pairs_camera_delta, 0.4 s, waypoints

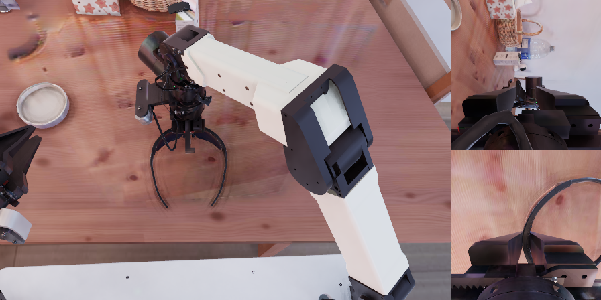R -72 -41 765, -7 42 90, 4 91 -42, 8. L -285 -19 556, 47 -75 47, 14 -47 -87, 29. Camera 725, 8 -39 -92

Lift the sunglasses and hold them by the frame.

R: position x=-6 y=-11 z=-16 rotation rx=-1.3 ry=-2.1 rz=+8.4 grip=-8 | L: position x=+0 y=+0 z=+0 grip=+1
